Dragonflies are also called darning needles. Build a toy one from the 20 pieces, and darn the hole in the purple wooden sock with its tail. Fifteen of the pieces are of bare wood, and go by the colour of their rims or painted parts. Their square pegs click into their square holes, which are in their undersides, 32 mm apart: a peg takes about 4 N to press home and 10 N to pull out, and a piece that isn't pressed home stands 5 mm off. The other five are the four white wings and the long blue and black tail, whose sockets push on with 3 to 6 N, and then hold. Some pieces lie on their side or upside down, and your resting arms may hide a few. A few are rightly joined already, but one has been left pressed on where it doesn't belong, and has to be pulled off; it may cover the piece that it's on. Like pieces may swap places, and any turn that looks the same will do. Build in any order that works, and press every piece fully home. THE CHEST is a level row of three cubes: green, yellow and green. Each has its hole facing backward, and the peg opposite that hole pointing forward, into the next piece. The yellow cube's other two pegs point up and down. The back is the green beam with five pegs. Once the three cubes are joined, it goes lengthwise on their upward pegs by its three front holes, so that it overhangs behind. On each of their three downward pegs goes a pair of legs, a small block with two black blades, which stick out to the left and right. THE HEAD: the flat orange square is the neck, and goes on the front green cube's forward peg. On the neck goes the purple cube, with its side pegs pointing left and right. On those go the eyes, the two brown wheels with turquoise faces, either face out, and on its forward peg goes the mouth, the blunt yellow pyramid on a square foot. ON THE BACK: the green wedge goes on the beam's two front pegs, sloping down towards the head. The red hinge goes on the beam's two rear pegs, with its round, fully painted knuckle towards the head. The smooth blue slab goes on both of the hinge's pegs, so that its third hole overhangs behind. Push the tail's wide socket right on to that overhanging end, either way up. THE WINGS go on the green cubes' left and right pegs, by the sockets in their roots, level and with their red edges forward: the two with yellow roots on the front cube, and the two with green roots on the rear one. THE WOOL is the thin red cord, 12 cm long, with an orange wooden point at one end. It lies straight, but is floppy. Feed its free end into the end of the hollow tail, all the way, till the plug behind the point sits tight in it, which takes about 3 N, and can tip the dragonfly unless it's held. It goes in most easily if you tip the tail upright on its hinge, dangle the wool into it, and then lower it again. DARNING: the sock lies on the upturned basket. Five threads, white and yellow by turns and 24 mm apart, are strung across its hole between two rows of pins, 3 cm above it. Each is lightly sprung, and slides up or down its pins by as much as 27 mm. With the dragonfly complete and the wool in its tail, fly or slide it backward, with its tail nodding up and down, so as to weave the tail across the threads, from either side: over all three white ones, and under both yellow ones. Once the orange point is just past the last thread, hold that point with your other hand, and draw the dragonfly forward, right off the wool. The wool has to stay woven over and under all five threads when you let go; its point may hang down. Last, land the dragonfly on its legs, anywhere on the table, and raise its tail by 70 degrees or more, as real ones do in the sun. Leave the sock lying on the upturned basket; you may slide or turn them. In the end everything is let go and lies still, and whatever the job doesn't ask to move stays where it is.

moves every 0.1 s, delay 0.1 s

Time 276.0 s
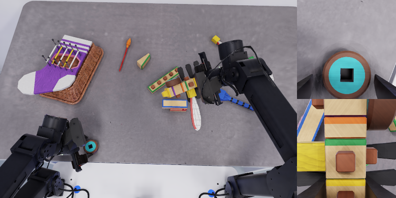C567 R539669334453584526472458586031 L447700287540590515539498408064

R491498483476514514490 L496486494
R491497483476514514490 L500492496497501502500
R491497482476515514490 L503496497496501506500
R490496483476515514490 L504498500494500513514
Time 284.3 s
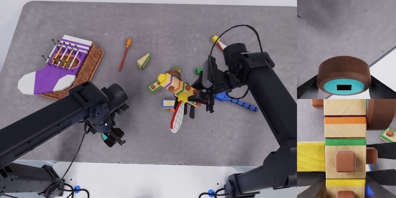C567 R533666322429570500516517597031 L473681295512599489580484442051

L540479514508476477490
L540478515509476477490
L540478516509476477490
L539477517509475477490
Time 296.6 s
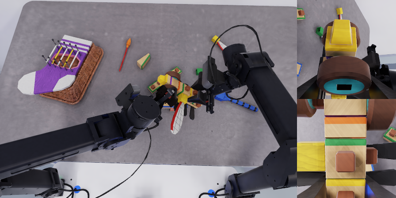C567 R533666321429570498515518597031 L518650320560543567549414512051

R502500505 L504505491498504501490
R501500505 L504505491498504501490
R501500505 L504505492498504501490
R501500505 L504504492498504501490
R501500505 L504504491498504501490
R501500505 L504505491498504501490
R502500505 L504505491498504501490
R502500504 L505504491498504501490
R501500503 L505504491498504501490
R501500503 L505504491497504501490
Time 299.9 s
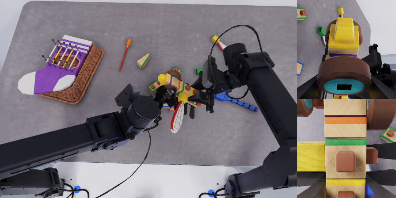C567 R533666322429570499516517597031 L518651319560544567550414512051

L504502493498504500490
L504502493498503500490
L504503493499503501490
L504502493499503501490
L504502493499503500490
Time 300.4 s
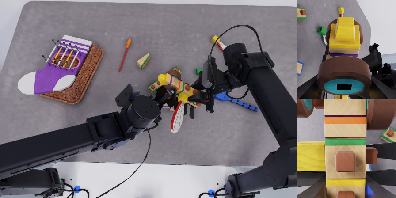C567 R533666322429570499516517597031 L518651319560544567550414512051

L504503493498503501490
L504503493498503501490
L504503493498503501490
L504504493498503500490
L504504494498503500490
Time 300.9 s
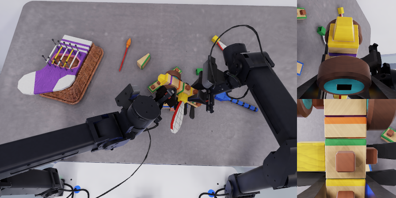C567 R533666322429570499516517597031 L518651319560544567550414512051

L504504494499503500490
L504504493499503500490
L503503494498503501490
L503503494498503501490
L504503493498503501490
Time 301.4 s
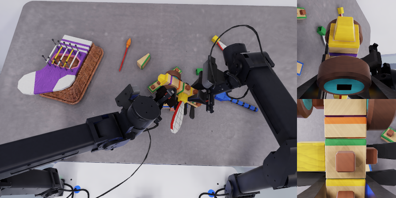C567 R533666322429570499516517597031 L518651319560544567549414512051

L504504493498503501490
L503504494498503501490
L503504494498503501490
L504504494498503500490
L504503494499503500490
L504503494499503500490
L503504494498503501490
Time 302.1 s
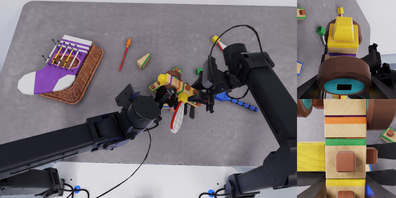C567 R533666322429570499516517597031 L518651319560544567549414512051

L503504493498503501490
L503504493498503501490
L504503494498503501490
L504503494498503501490
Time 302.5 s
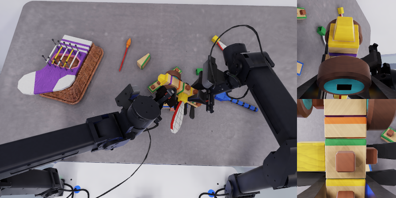C567 R533666322429570499516517597031 L518651319560544567550414512051

L504504494499503500490
L503505493498503501490
L503504493498503501490
L503504494498503501490
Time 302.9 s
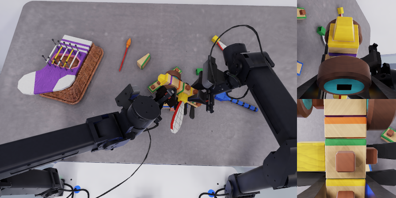C567 R533666322429570499516517597031 L518651319560544567550414512051

L504503494499503500490
L504503494499503500490
L504503494498503500490
L503503494498503501490
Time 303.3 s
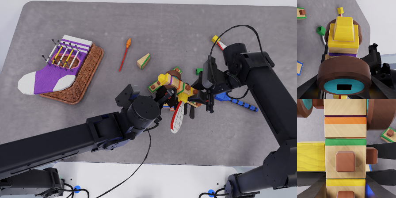C567 R533666322429570499516517597031 L518651319560544567549414512051

L503504493498503501490
L504504493498503501490
L504503494498503501490
L503503494498503501490
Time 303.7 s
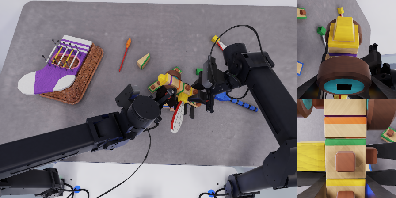C567 R533666322429570499516517597031 L518651319560544567549414512051

L503504493498503501490
L503505493498503501490
L504505494498503500490
L504504494499503500490
L504504494499503500490
L504504493498503501490
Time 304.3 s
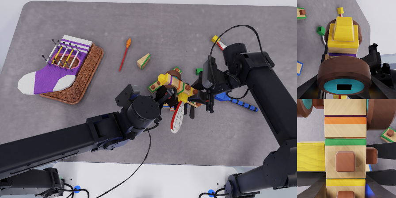C567 R533666322429570499516517597031 L518651319560544567549414512051

L503504493498503501490
L503504494498503501490
L504504494498503501490
L503503493498503501490
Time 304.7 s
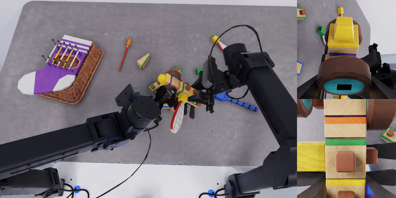C567 R533666322429570499516517597031 L518651319560544567549414512051

L503504493498503501490
L504504494498503501490
L504503494499503500490
L504504493499503500490
L503504494498503501490
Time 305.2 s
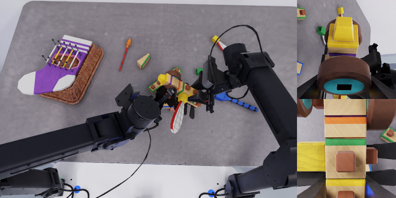C567 R533666322429570499516517597031 L518651319560544567549414512051

L503503494498503501490
L503503494498503501490
L504504493498504500490
L504503493499503500490
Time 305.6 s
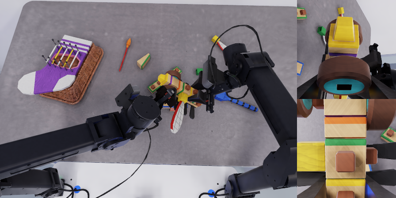C567 R533666322429570499516517597031 L518651319560544567550414512051

L505504492499503501490
L506505490500503501490
L507506488501503502490
L507507488501503502490
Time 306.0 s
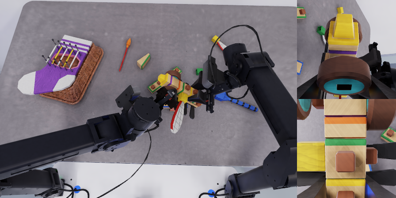C567 R533666322429570499516517597031 L518651318560543567550414511051

L507507488501502502490
L506507490501502502490
L505506492500503502490
L504504494499503501490
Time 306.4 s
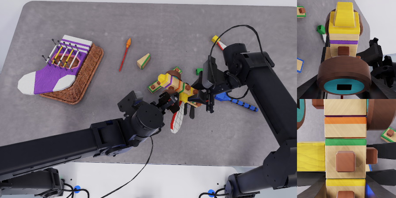C567 R533666322429570499516517597031 L519652316559542569551414509051

L504504494499503501490
L503504494499503501490
L503504494499503501490
L503504494499503501490
L504504494499503501490
L504504494499503501490
L503504494499503501490
L503504494499503501490
L504504494499503501490
L504504494499503501490
L503504494499503501490
L504504493499503501490
L504504494499503501490
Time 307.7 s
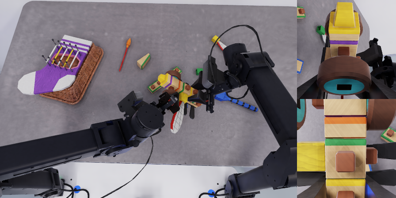C567 R533666322429570499516517597031 L519652316559542569551414509051

L504504494498503501490
L503504494498503501490
L503505494498503501490
L503505494498503501490
L503504494498503501490
L503504494498503501490
L503504494498503501490
L504504494499503501490
L504504494499503501490
L503504494499503501490
L503504495499503501490
L503503495499503501490
L503503495499503501490
L503503495499503501490
L503503496
L503503496
L502503499
L502504502
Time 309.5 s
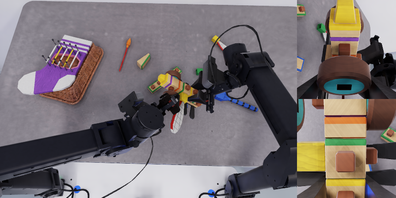C567 R533666322429570499516517597031 L520653316560543568552415509051

L503504504
L503503505
L504501505
L504501503
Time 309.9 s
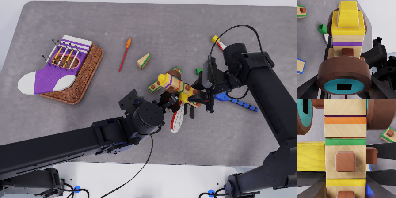C567 R533666322429570499516517597031 L520654318559544568552415509051

L504501501
L503501502500500500490
L502501502
hold
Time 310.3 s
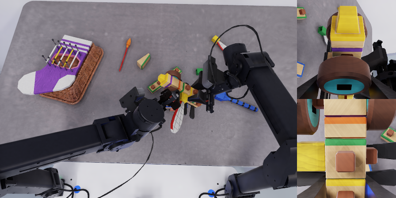C567 R533666322429570499516517597031 L520654319559544568552415509051

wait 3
L500499501
L499497501
L499496500
L499496500
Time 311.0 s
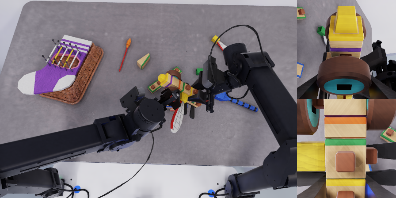C567 R533666322429570500516517597031 L521654319559544568552415509051

L499496500
L499497500
L499499499
L500501499
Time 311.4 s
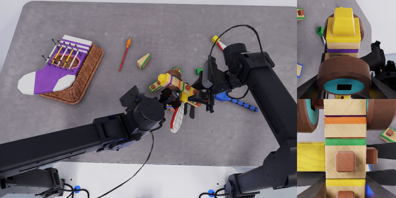C567 R533666322429570500516517597031 L520653320560543568552415509051

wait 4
L500500497
L499500496
L498500494500501499490
L499500492
